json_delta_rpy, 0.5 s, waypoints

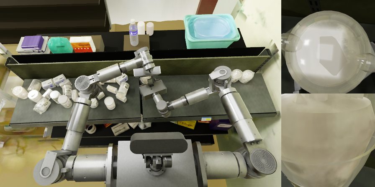R 559 13 108, 91 33 -24, 34 -94 0, 80. L 560 18 152, 44 4 -89, 10 -100 0, 72. Camera -47 39 1086, 45 1 -89, -2 -100 -2

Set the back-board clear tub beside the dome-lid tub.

{"right": {"position": {"x": 3.3, "y": 2.1, "z": -0.8}, "rotation": {"roll": 0.0, "pitch": 0.0, "yaw": -0.2}, "grip": 0.80}, "left": {"position": {"x": -0.4, "y": -0.5, "z": -0.1}, "rotation": {"roll": 0.2, "pitch": -0.1, "yaw": -0.3}, "grip": 0.83}}
